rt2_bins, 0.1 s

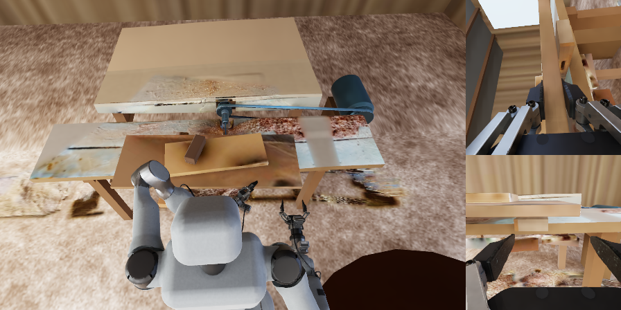R 344 -361 27, 100 -5 5, -5 -100 0, 97. L 430 -190 53, 67 -74 1, 1 0 -100, 20. Camera -177 -48 1177, 57 -3 -82, -5 -100 0

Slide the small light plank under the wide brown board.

0 129 128 128 128 128 128 9 128 128 126 129 128 128 255
